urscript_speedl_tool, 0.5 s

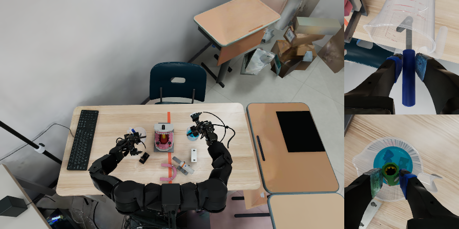R 152 1183 555, -22 89 39, 87 0 50, 19. L -206 1183 513, 10 76 64, -97 21 -10, 16. Camera 1295, 1 87 49, 100 -1 0

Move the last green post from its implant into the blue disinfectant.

speedl(in_tool([0.000, 0.000, 0.000, 0.00, 0.00, 0.00]), a=5) # right
rq_move(255) # right
speedl(in_tool([0.011, 0.004, 0.015, 0.00, 0.00, 0.00]), a=5) # left
rq_move(255) # left
